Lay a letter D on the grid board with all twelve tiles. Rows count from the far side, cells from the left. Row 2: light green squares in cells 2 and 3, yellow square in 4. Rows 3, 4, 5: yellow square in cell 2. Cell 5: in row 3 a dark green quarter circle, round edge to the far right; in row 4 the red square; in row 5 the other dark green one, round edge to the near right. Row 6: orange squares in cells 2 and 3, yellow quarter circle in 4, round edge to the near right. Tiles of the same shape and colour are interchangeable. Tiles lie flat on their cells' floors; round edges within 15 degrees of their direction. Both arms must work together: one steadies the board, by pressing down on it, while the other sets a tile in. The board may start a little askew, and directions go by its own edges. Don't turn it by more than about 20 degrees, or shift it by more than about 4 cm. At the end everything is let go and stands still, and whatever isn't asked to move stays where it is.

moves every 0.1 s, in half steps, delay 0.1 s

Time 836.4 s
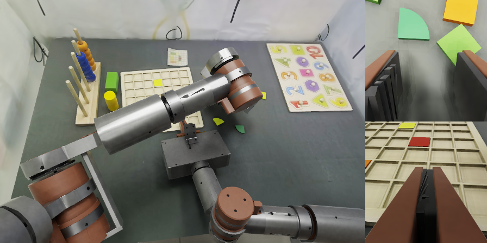C562 R507636318478537590597499523000e600595253 L551636342541585534567497426031e459580269

L555480523511522493500e527460514
L538484517508516494500e522470510
L519490511503508497500e513482505
L507496505e506492502
hold
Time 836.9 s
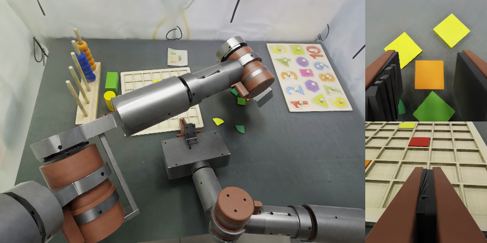C562 R507636318478537590597499523000e600595253 L560633345548581533557499418031e465572272

hold
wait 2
L502512501e503502497
L504534501e511504493
L503538499e511504493
L501518498e505502498
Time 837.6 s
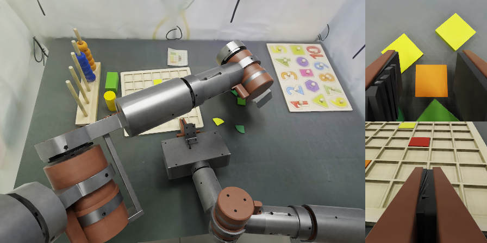C562 R507636318478537590597499523000e600595253 L561637346548581533557499418031e466572272

hold
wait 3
L500500500
L499502497
L499504496
L501504498
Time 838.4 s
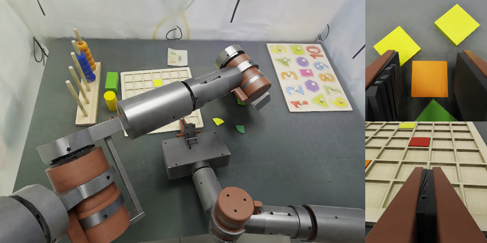C562 R507636318478537590597499523000e600595253 L561638345549581533557499418031e467572271

L500506500
L500506500
L500504500
L498504499
L498504499
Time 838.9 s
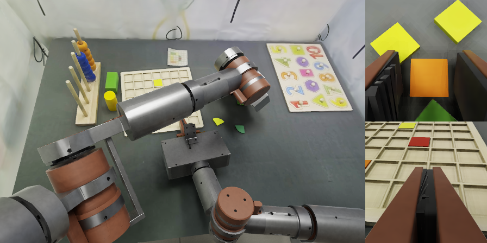C562 R507636318478537590597499523000e600595253 L561639345548581533557499418031e467573271

L500504500
L500504500
L500500500
hold
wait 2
L500500500500500500489
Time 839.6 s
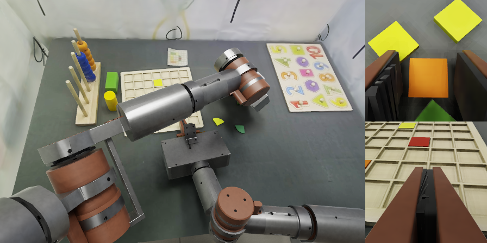C562 R507636318478537590597499523000e600595253 L561639345549581533557499418031e467573271

L500502500500500500489
L500500500500500500495
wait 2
L500482500500500500506
L500464500
L482448496500484500500
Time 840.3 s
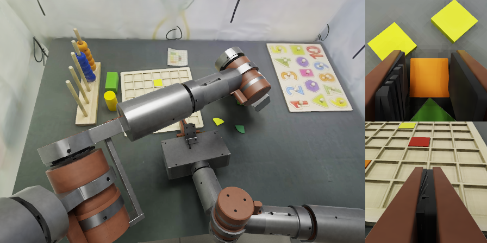C562 R507636318478537590597499523000e600595253 L561637345548581532557499418025e465574271

L462438493500468500500
L455438491502466501500
L453438490503466499500
L455436489501466498500
L457438489500466500500
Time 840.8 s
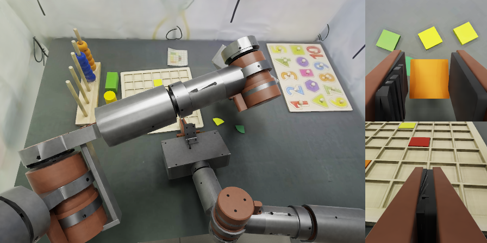C562 R507636318478537590597499523000e600595253 L549619343535581546580499441025e458577271

L460434488500466500500
L460436488501466498500
L457436489500466500500
L457434489500466500500
L479462495503482499500
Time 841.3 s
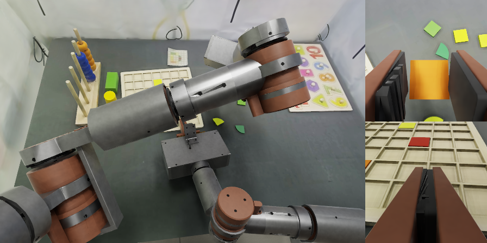C562 R507636318478537590597499523000e600595253 L536602339517582555596500471025e459577271

L500490500
hold
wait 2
L475520500498494499500e486518493
L411568495498480499500e446564473
L338620480496462499500e399610442
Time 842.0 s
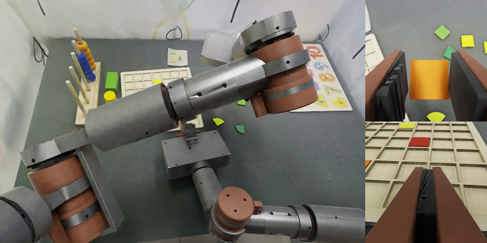C562 R507636318478537590597499523000e600595253 L529606339514581557598499478025e453583267

L287646454496452499500e371630409
L274638432499452502500e363620389
L306606425501460504500e382588394
L375562444501476504500e426548428
L452526475499492502500e470516471
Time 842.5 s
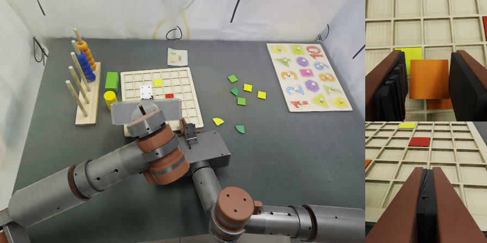C562 R507636318478537590597499523000e600595253 L479635324490581558599501516025e427606248

L491506495
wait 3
L502500501
L503504499
L503504499
L503504499
L504504499e516506491
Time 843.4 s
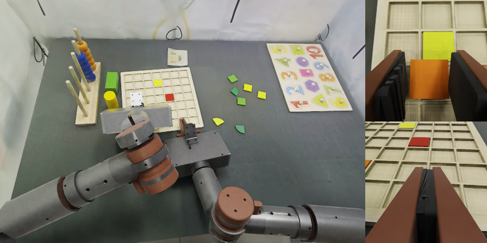C562 R507636318478537590597499523000e600595253 L478636324491581558599500516025e425608244

L504504499e517508489
L503504497
L503504497
L503504499
L504504499
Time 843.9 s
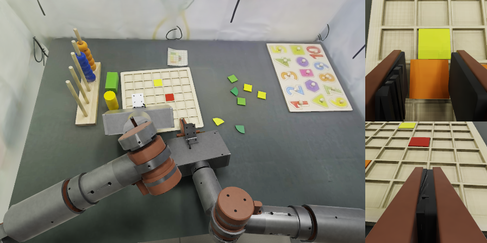C562 R507636318478537590597499523000e600595253 L479637324491581558599500516025e427609243

L504502499
L503502499
Le513506492
Le513504494
hold
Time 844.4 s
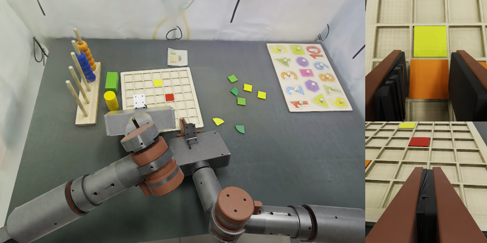C562 R507636318478537590597499523000e600595253 L480637323491581558599500516025e428610242

hold
hold
L500502500
L501504503
hold
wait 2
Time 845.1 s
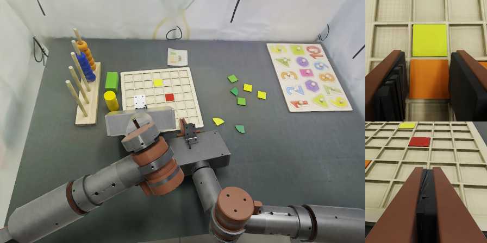C562 R507636318478537590597499523000e600595253 L480638324491581558599500516025e428610242

hold
L500500500500498500514
L500500500500498500506
hold
hold
hold
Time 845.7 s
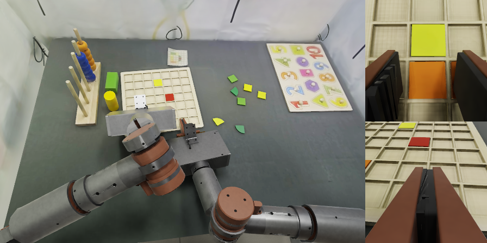C562 R507636318478537590597499523000e600595253 L480638324491581558599500516031e429609242

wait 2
L500460500
L500420500
L503446503
L502486501
hold
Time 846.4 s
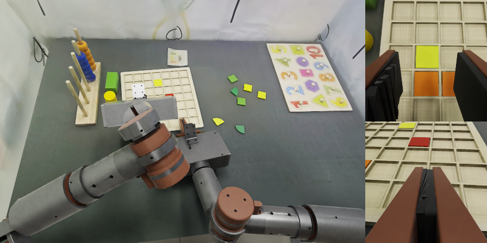C562 R507636318478537590597499523000e600595253 L480627324490581558598499517031e431607246

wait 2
L509502505e505498504
L531506515500506500500e513494511
L559510525500512500500e525488519
L584512533502516501500e537480528
L605514540503520499500e548474533
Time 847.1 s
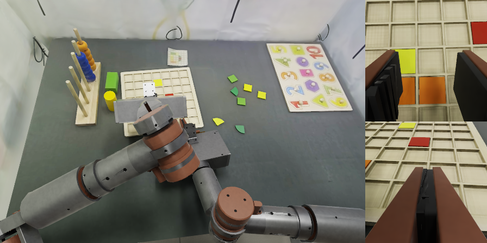C562 R507636318478537590597499523000e600595253 L491630329494581559599499510031e437604250

L616514544503520499500e555466538
L624514545504522499500e562460541
L627512542504522499500e565454539
L622510540504522501500e567448538
L614504537504520501500e566446536
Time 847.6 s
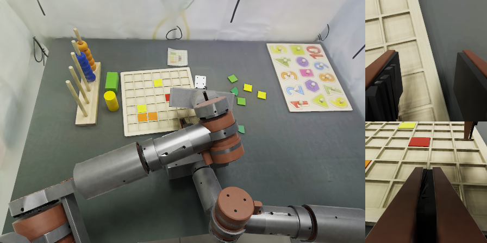C562 R507636318478537590597499523000e600595253 L525635341508579561599498489031e452594259

L601502533504518499500e560446529
L589496531506516500500e554450523
L571494527506512502500e550452520
L554496523504510501500e540460514
L538494517503508499500e526470509
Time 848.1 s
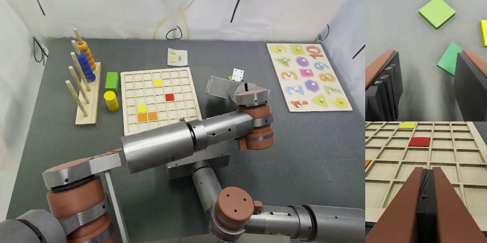C562 R507636318478537590597499523000e600595253 L547635348517576562597499475031e465582265

L521494512e517482506
L507498505e508494501
hold
hold
hold
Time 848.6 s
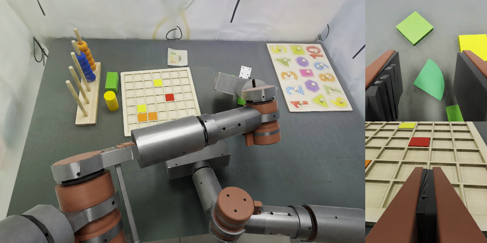C562 R507636318478537590597499523000e600595253 L550635350518576562596499473031e469579266

hold
L499506502e500500500
L502520505500504500500e501502498
L502524505e501504498
L499512502e501502498
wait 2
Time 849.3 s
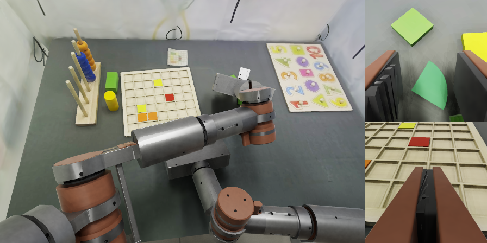C562 R507636318478537590597499523000e600595253 L550638351519576562596499471031e469579266

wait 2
L501502498
L501504498
L499504497
L499504497e506518483
L498506499e508518482
L501508496
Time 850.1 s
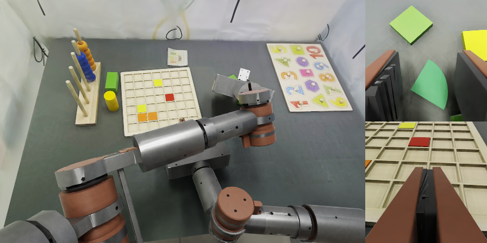C562 R507636318478537590597499523000e600595253 L551639350519576562596499471031e470580264

L501504498
hold
L500504500
L500504500
L500500500
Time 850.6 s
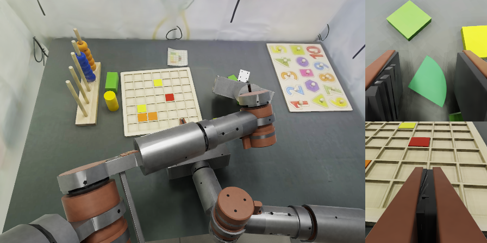C562 R507636318478537590597499523000e600595253 L551639350519575563596500471031e470581263

hold
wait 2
L500500500500500500489
L500500500500500500489
hold
hold
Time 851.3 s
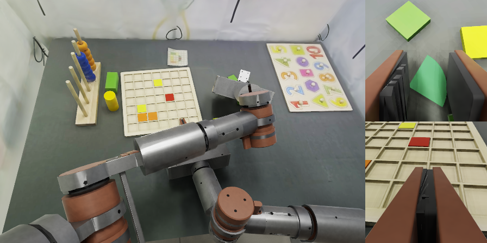C562 R507636318478537590597499523000e600595253 L551639350519575563596500471022e470581264

hold
hold
L500466500
L500430500
L499454502
L504486501
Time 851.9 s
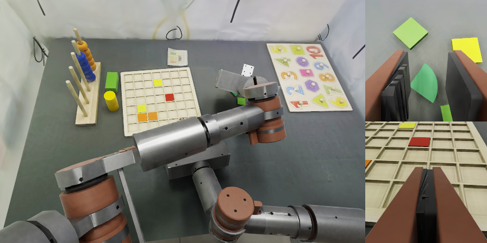C562 R507636318478537590597499523000e600595253 L551630350520575563596499471021e470580265

hold
hold
hold
L500500500500500500510
L500500500500500500510
hold
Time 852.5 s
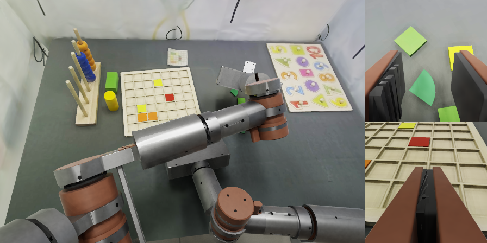C562 R507636318478537590597499523000e600595253 L551630350520575563596499471031e469579265

hold
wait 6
L497508501495504502500e497492508
L493522502487512506500e493476521
L490520503485512506500e492472523
L494506504493504502500e496486511
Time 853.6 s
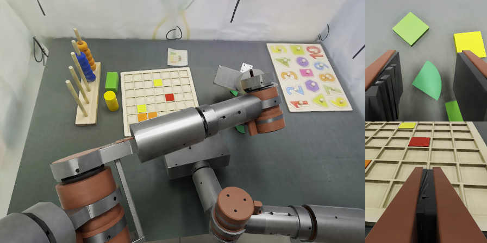C562 R507636318478537590597499523000e600595253 L549635350521581555594499465031e469577267

hold
hold
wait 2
L503506499e503502499
L504522501e506502496
L504526501500502500500e508502496
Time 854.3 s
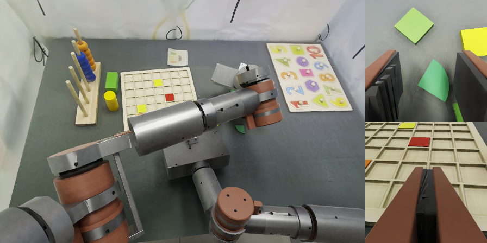C562 R507636318478537590597499523000e600595253 L549636351521581554594499465031e469576268

L502512501e503502499
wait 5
L501500498
L501500496
L504502495
L501502496
